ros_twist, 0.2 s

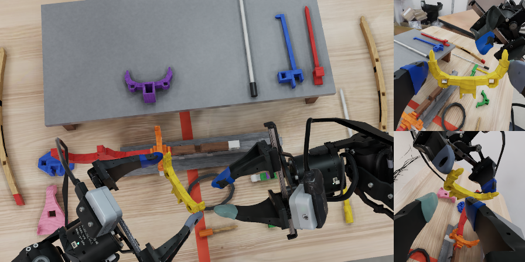R 198 -24 224, -11 99 -7, 83 13 54, 33. L 219 29 235, 44 -90 -2, -88 -44 15, 88. Camera 130 14 824, 26 -3 -97, -12 -99 0

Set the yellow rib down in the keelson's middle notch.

right_twist: {linear: {x: -0.018, y: 0.055, z: -0.002}, angular: {x: 0.00, y: 0.03, z: -0.02}}
right_gripper: {position: 0.032}
left_twist: {linear: {x: 0.000, y: 0.000, z: 0.000}, angular: {x: 0.00, y: 0.00, z: 0.00}}
left_gripper: {position: 0.076}
